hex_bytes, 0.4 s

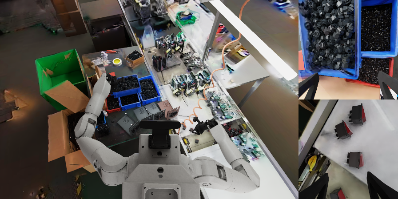R 366 1429 615, -50 85 15, 62 23 75, 57. L -313 1225 946, 18 93 32, 21 28 -94, 89. Camera 1475, -2 84 55, 100 2 0

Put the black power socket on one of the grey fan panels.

8027EC8437DF7777D95957F57688208357EF7DB023
